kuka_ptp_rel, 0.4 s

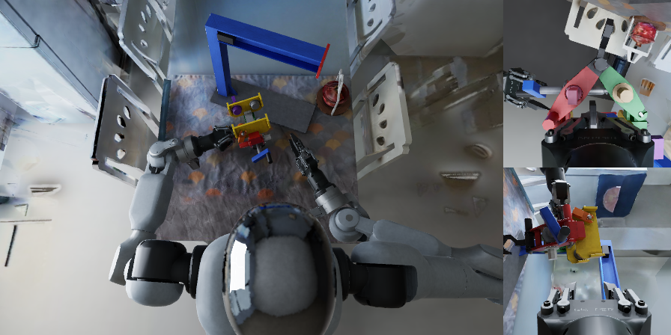R joints -63 21 -30 139 -48 -37 17, 384 -78 294, 87 50 0, 0 0 100, 43. L joints -110 62 156 -91 136 -9 -65, 445 51 240, 29 -94 18, 93 22 -31, 10. Camera -8 28 1217, 31 1 -95, 2 -100 -1

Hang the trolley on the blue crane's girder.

R: PTP_REL {A1 -2.49, A2 0.57, A3 2.72, A4 0.00, A5 -1.09, A6 0.88, A7 -0.96}
R: GRIP(43.9)
L: PTP_REL {A1 -12.04, A2 2.31, A3 2.77, A4 8.47, A5 9.87, A6 3.73, A7 -11.02}
L: GRIP(0.0)
